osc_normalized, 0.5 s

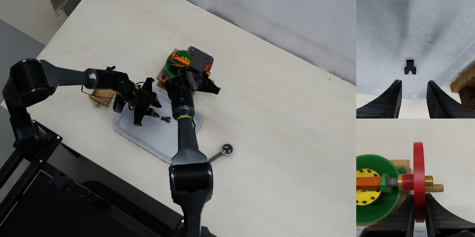R 432 -60 180, 56 2 -83, 5 -100 1, 10. L 294 23 65, 17 -48 -86, 95 32 1, 27. Camera -31 -272 1307, 26 17 -95, 54 -84 0

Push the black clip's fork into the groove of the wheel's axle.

[-0.002, 0.006, -0.002, 0.001, 0.004, -0.007, 1.00, -0.029, -0.029, -0.023, -0.008, 0.019, 0.023, 0.43]
